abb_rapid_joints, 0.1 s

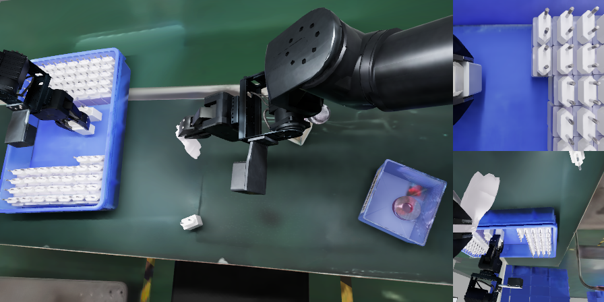R joints 70 -136 -37 -116 21 -17 -15, 342 -18 237, 0 87 -50, 0 50 87, 9. L joints -60 48 -71 -58 -49 -76 -53, 421 349 84, -12 -2 -99, -5 100 -2, 36. Camera 160 -194 715, 28 20 -94, 5 -98 -19
T_ROB_R: MoveAbsJ [70.2,-135.6,-37.0,-116.0,21.3,-16.8,-14.7], vmax, fine, tool0;
T_ROB_R: g_MoveTo 9.1;
T_ROB_L: MoveAbsJ [-59.7,47.9,-71.1,-58.1,-49.2,-75.8,-53.1], vmax, fine, tool0;
T_ROB_L: g_MoveTo 36.3;

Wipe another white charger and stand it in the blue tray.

T_ROB_R: g_MoveTo 0.0;
T_ROB_L: MoveAbsJ [-60.5,47.8,-73.4,-57.4,-51.4,-74.3,-50.4], vmax, fine, tool0;
T_ROB_L: g_MoveTo 0.0;
